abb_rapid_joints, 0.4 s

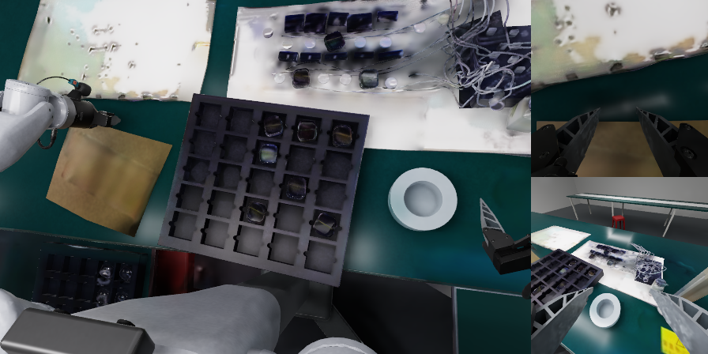R joints 13 58 -8 -129 53 32 50, 246 -404 323, 75 29 -59, 37 -93 2, 82. L joints 22 -21 13 -70 -80 41 -13, 415 456 25, 22 -4 -98, -21 -98 0, 52. Camera 166 -196 879, 14 23 -96, 10 -97 -22
T_ROB_R: MoveAbsJ [13.3,57.8,-7.9,-128.5,53.0,31.7,50.1], vmax, fine, tool0;
T_ROB_R: g_MoveTo 82.1;
T_ROB_L: MoveAbsJ [22.0,-21.3,13.4,-69.9,-79.6,41.5,-12.8], vmax, fine, tool0;
T_ROB_L: g_MoveTo 52.2;

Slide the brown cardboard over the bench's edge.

T_ROB_L: MoveAbsJ [22.7,-22.1,13.7,-68.8,-79.7,40.5,-13.0], vmax, fine, tool0;
T_ROB_L: g_MoveTo 51.8;
